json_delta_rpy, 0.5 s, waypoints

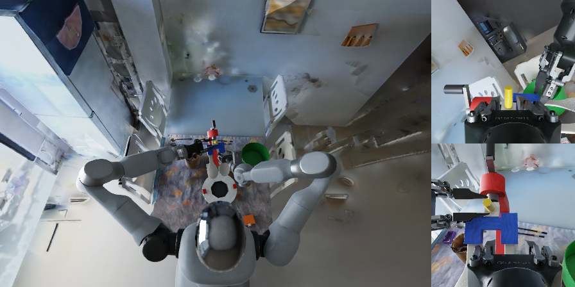R 520 -26 275, 71 31 -63, 30 -95 -13, 53. L 547 27 334, 48 -83 -28, -79 -27 -55, 31. Camera -87 26 1425, 50 -1 -87, 3 -100 2

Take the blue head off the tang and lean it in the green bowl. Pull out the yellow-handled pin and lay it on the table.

{"right": {"position": {"x": 10.2, "y": 5.3, "z": -6.0}, "rotation": {"roll": -1.5, "pitch": -1.0, "yaw": -1.0}, "grip": 0.08}, "left": {"position": {"x": 5.1, "y": -7.1, "z": -4.8}, "rotation": {"roll": -1.9, "pitch": -0.4, "yaw": -1.1}, "grip": 0.00}}
